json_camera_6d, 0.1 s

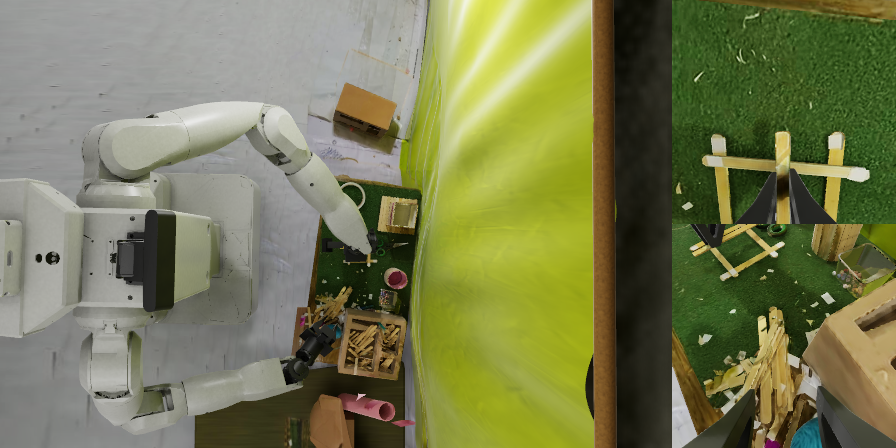R -18 309 1909, 49 -59 65, 77 64 0, 37. L 46 75 1970, -17 10 98, -2 -99 10, 8. Base. Camera 1999, 1 -2 -100
{"right": {"position": [-0.018, 0.309, 1.909], "rotation": [0.410, -0.499, -0.763, 0.772, 0.636, -0.001], "gripper": 0.037}, "left": {"position": [0.046, 0.075, 1.970], "rotation": [-0.985, -0.003, -0.172, -0.015, -0.995, 0.102], "gripper": 0.008}, "base": [0.000, 0.000, 0.000]}

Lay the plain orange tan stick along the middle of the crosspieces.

{"right": {"position": [-0.018, 0.310, 1.909], "rotation": [0.410, -0.499, -0.763, 0.772, 0.636, -0.001], "gripper": 0.039}, "left": {"position": [0.047, 0.077, 1.970], "rotation": [-0.985, 0.003, -0.173, -0.022, -0.994, 0.110], "gripper": 0.005}, "base": [0.000, 0.000, 0.000]}
